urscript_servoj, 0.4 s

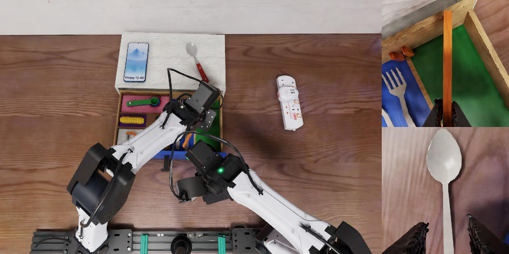R joints 44 79 49 -54 -9 -62, 152 -71 81, -5 16 -99, 96 27 0, 34. L joints -42 119 88 -31 -4 -11, 394 -68 72, 42 -24 -88, -49 -87 0, 6. Camera 75 -21 866, 32 -1 -95, -1 -100 1
servoj([0.7724, 1.3825, 0.8504, -0.9452, -0.1634, -1.0796]) # right
rq_move(162) # right
servoj([-0.7307, 2.0829, 1.5313, -0.5336, -0.0713, -0.1841]) # left
rq_move(240) # left

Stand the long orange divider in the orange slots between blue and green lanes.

rq_move(164) # right
servoj([-0.7588, 2.1390, 1.5795, -0.6236, -0.2422, -0.5902]) # left
rq_move(255) # left
